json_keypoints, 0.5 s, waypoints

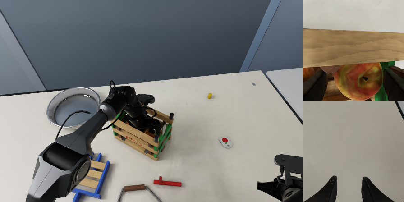R 145 -409 139, 39 -46 -79, -41 -86 30, 28. L 418 -28 76, 0 -41 -91, -54 -77 35, 70. Camera 0 7 746, 65 -7 -76, -10 -99 0
{"right": {"points": [97.9, -353.7, 234.7, 154.8, -388.5, 132.1, 135.1, -430.0, 146.6]}, "left": {"points": [417.8, 21.3, 185.4, 393.8, -62.8, 91.6, 442.4, 6.6, 60.5]}}

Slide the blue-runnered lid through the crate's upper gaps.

{"right": {"points": [97.8, -353.6, 234.7, 154.5, -388.6, 132.1, 134.9, -429.9, 146.5]}, "left": {"points": [389.6, 31.8, 281.9, 386.9, -58.8, 191.4, 436.9, 10.4, 164.8]}}
